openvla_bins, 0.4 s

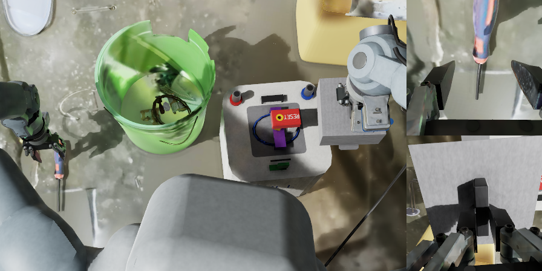R 320 -68 1085, 14 14 98, -99 3 14, 14. L -422 66 1417, 2 49 87, 99 -12 5, 61. Camera 1450, 0 -32 -95

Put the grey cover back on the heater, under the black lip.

95 127 114 127 121 129 0 128 128 128 128 128 128 156
